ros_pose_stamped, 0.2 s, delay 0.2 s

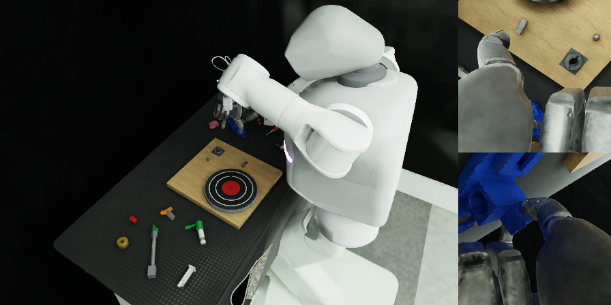R 518 -242 45, 46 54 -71, -76 65 0, 23, tips -41 -81 195, -39 -112 195, -21 -77 97, -3 -80 91, 17 -87 79. L 430 -47 181, -27 44 -85, 88 -24 -40, 99, tips -56 47 198, -60 163 194, -20 80 101, 0 82 92, 19 86 84. Camera -75 837 1086, 35 -61 -71, -86 -51 1
right_pose: {position: {x: 0.5177, y: -0.2417, z: 0.0451}, orientation: {x: -0.384, y: 0.841, z: 0.160, w: 0.345}}
right_gripper: {position: 0.0233}
right_thumb: {thumb_x: -0.0411, thumb_y: -0.0813, thumb_z: 0.1949}
right_index: {index_x: -0.0392, index_y: -0.1123, index_z: 0.1953}
right_middle: {middle_x: -0.0214, middle_y: -0.0767, middle_z: 0.0970}
right_ring: {ring_x: -0.0029, ring_y: -0.0801, ring_z: 0.0913}
right_little: {little_x: 0.0171, little_y: -0.0867, little_z: 0.0793}
left_pose: {position: {x: 0.4302, y: -0.0467, z: 0.1810}, orientation: {x: -0.787, y: -0.554, z: -0.017, w: 0.269}}
left_gripper: {position: 0.0990}
left_thumb: {thumb_x: -0.0562, thumb_y: 0.0474, thumb_z: 0.1982}
left_index: {index_x: -0.0602, index_y: 0.1631, index_z: 0.1942}
left_middle: {middle_x: -0.0203, middle_y: 0.0797, middle_z: 0.1005}
left_ring: {ring_x: 0.0000, ring_y: 0.0818, ring_z: 0.0916}
left_little: {little_x: 0.0189, little_y: 0.0855, little_z: 0.0838}

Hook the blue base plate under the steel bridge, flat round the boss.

right_pose: {position: {x: 0.5179, y: -0.2420, z: 0.0546}, orientation: {x: -0.384, y: 0.841, z: 0.160, w: 0.345}}
right_gripper: {position: 0.0000}
left_pose: {position: {x: 0.4304, y: -0.0468, z: 0.1813}, orientation: {x: -0.787, y: -0.555, z: -0.017, w: 0.269}}
